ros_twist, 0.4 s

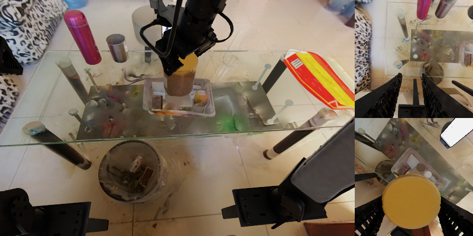R 317 -56 188, 21 18 -96, 65 -76 -1, 86. L 274 309 215, 43 0 -90, 1 -100 0, 41. Camera -23 -9 458, 54 -8 -84, -8 -100 4

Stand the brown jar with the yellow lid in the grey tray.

right_twist: {linear: {x: 0.001, y: 0.004, z: -0.076}, angular: {x: 0.01, y: -0.01, z: 0.00}}
right_gripper: {position: 0.076}
left_twist: {linear: {x: 0.000, y: 0.000, z: 0.000}, angular: {x: 0.00, y: 0.00, z: 0.00}}
left_gripper: {position: 0.041}
